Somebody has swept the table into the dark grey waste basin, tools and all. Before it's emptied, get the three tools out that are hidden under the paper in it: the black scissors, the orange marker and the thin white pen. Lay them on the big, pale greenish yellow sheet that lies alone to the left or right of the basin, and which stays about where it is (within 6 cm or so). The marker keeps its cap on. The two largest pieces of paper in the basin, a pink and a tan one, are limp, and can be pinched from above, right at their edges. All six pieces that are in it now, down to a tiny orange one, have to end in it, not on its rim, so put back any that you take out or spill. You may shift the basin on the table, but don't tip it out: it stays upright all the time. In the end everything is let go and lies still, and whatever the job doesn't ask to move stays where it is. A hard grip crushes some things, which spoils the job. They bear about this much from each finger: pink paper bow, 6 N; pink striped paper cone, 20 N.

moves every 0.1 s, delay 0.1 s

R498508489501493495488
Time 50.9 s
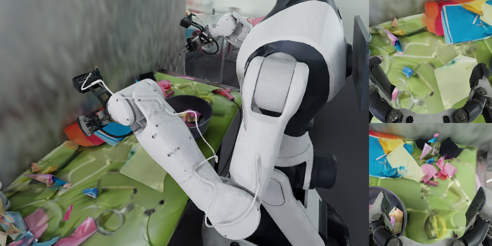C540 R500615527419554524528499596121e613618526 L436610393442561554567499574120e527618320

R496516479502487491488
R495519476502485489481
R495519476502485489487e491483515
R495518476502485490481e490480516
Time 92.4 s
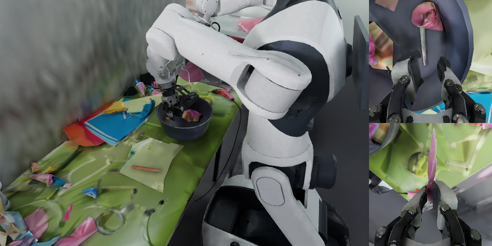C540 R518628535481596481459510591008e605554542 L493662452517598486440499420023e494551403

L503504506e499509502
L502503505e498509501
L503503505
L501503504
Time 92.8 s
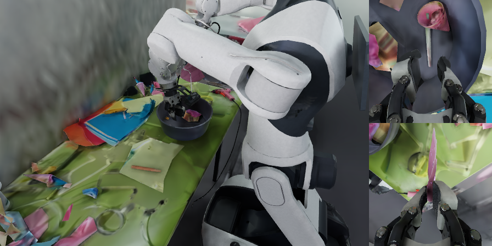C540 R518628535481596481459510591008e605554542 L494664455517598486440499420023e494553404

L502503504
L501502502
hold
hold
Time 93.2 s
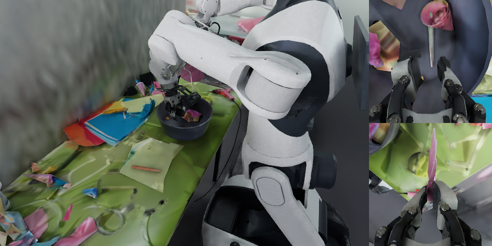C540 R518628535481596481459510591008e605554542 L495665456517598486440499420023e494556405

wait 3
L502515497
L504529495500499500500
L506537492
L504525495
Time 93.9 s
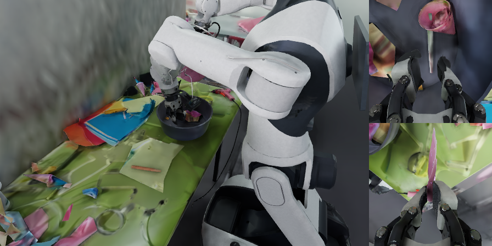C540 R518628535481596481459510591008e605554542 L496672455517598487441499420023e494559406

L502519497
L500519500
L500514499499500500476
L500505500500500500476e498508498
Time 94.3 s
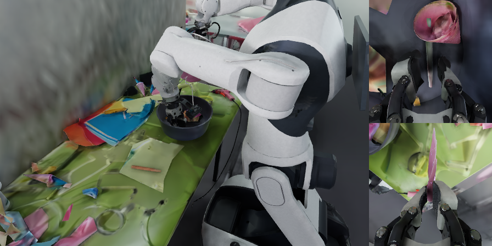C540 R518628535481596481459510591008e605554542 L497681454518597486441499419012e494566406

L499500501500500500488e497504496
L500500500500499499494
L500500500500499500494
L499500500500500500494
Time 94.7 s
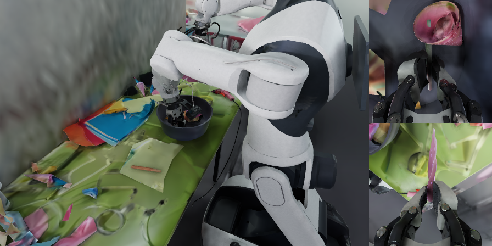C540 R518628535481596481459510591008e605554542 L497681454518597486441499419006e494567407

L490494506
L481489513
L485470512
L494454505
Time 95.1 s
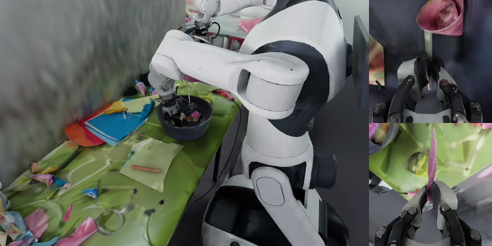C540 R518628535481596481459510591008e605554542 L492677457518597485441499420006e495566407

L498443502
L498442501
L499465501e497478490
L499488502e497495494
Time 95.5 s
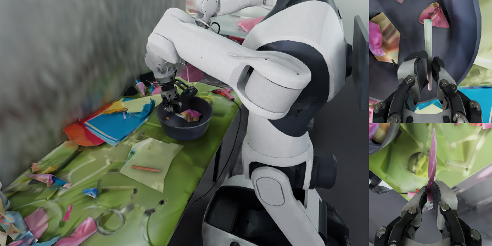C540 R518628535481596481459510591008e605554542 L491657457517597485441499420006e494553405

L502500500
hold
hold
hold
